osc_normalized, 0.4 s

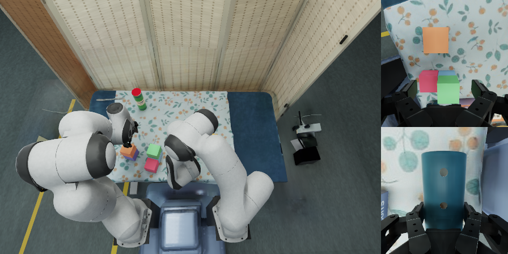R 262 -4 40, 0 -1 -100, -100 9 0, 55. L 387 267 276, 0 0 -100, 95 -31 0, 85. Camera -92 -26 1340, 45 -3 -89, -4 -100 1

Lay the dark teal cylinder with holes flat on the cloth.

[-0.005, -0.003, -0.031, 0.000, 0.000, 0.000, 0.65, 0.000, 0.000, 0.000, 0.000, 0.000, 0.000, -1.00]
